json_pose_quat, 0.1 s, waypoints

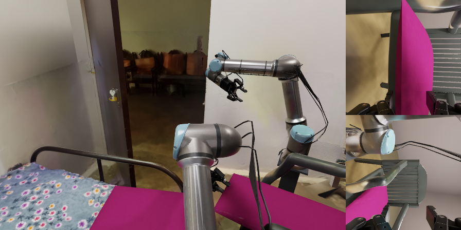R 343 -391 397, -89 36 -29, -29 7 96, 61. L 264 -9 18, -95 2 -30, -30 -1 95, 56. Camera 40 801 770, 52 -76 -40, -83 -56 0
{"right": {"position": [0.343, -0.391, 0.397], "rotation": [0.322, 0.464, -0.655, -0.501], "gripper": 0.061}, "left": {"position": [0.264, -0.009, 0.018], "rotation": [0.412, 0.568, -0.571, -0.426], "gripper": 0.056}}

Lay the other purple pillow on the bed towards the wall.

{"right": {"position": [0.343, -0.392, 0.397]}, "left": {"position": [0.244, -0.009, 0.015], "rotation": [0.422, 0.573, -0.565, -0.418], "gripper": 0.062}}
